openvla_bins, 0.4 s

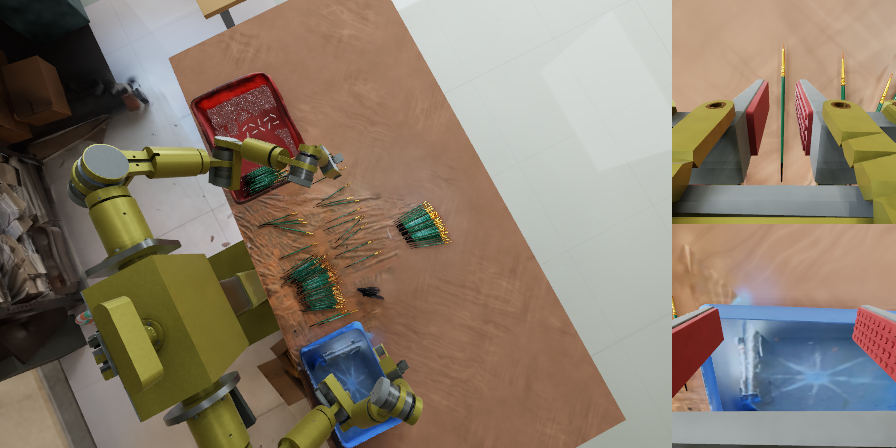R 164 455 1127, -3 8 100, 48 87 -5, 83. L -5 -202 1237, 18 -3 98, 47 88 -7, 20. Camera 1287, 0 -8 -100

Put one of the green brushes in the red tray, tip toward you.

128 128 128 128 128 128 255 129 129 133 128 128 128 62
